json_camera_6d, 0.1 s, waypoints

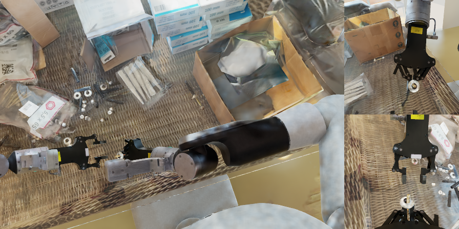R -132 108 827, -73 2 68, -8 -100 -6, 4. L -196 98 843, 85 -8 52, 14 99 -7, 34. Camera 932, 0 -23 -97
{"right": {"position": [-0.132, 0.108, 0.827], "rotation": [-0.678, 0.094, -0.729, -0.076, -0.995, -0.058], "gripper": 0.004}, "left": {"position": [-0.196, 0.098, 0.843], "rotation": [0.506, -0.129, -0.853, 0.135, 0.988, -0.069], "gripper": 0.034}}

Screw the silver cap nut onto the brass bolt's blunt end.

{"right": {"position": [-0.132, 0.108, 0.827], "rotation": [-0.675, 0.094, -0.732, -0.081, -0.995, -0.053], "gripper": 0.000}, "left": {"position": [-0.213, 0.066, 0.850], "rotation": [0.715, -0.063, -0.696, 0.029, 0.998, -0.059], "gripper": 0.034}}
